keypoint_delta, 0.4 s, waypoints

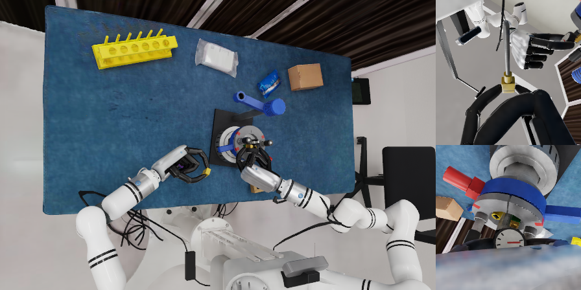R 475 785 44, 22 69 69, -96 29 1, 37, tips -12 95 121, -29 126 147, -26 72 85, -38 80 64, -56 81 57. L 315 761 -19, 81 -55 -22, 43 29 85, 16, tips 21 98 107, 47 119 135, 41 79 83, 54 82 67, 68 86 54. Camera 967, 42 91 6, 91 -42 0

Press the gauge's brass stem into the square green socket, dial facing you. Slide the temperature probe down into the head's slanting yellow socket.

R500501500514498498489505498t499498502i500501500r500500500 L500500500493495486507505514t500500500i500500500
